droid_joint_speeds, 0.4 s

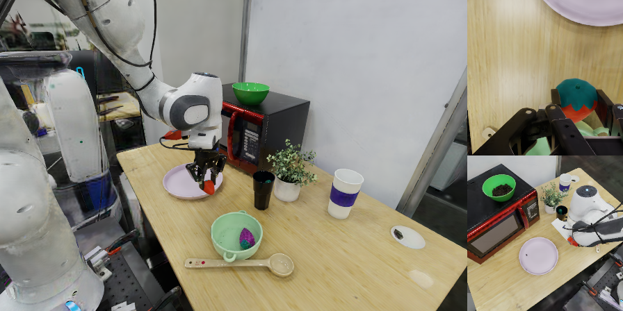R joints -3 -2 9 -150 2 147 97, 425 42 131, -3 2 -100, 100 -9 -3, 40. Camera 58 -475 598, 59 63 -50, 74 -68 1

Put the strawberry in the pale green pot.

[-0.23, 0.24, -0.28, 0.07, -0.05, 0.17, -0.50, 1.00]
